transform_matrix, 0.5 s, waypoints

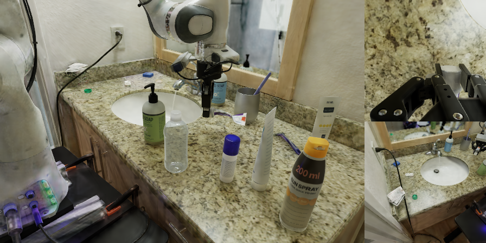R 485 -146 71, 0 0 -100, 84 54 0, 28. Camera -100 -578 400, 66 60 -45, 68 -73 1
matrix: -0.542 0.840 -0.004 0.485 0.840 0.542 0.004 -0.146 0.005 -0.001 -1.000 0.071; gripper: 0.028

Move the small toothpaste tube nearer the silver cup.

matrix: -0.538 0.843 -0.002 0.483 0.843 0.538 0.001 -0.147 0.002 -0.001 -1.000 0.067; gripper: 0.000
